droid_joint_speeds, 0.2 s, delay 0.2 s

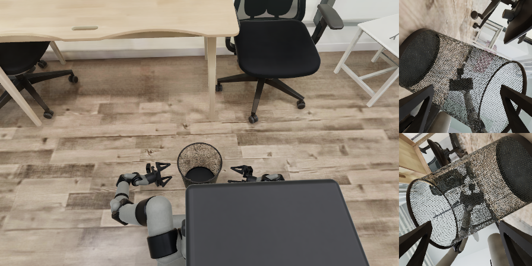R joints -14 39 -31 -57 109 70 -40, 398 -146 161, 38 92 -5, -45 13 -88, 89. L joints -19 39 -25 -51 108 70 -33, 437 196 161, 43 -88 -20, 44 0 90, 88. Camera -141 46 1394, 56 -2 -83, -4 -100 -1

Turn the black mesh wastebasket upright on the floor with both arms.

done
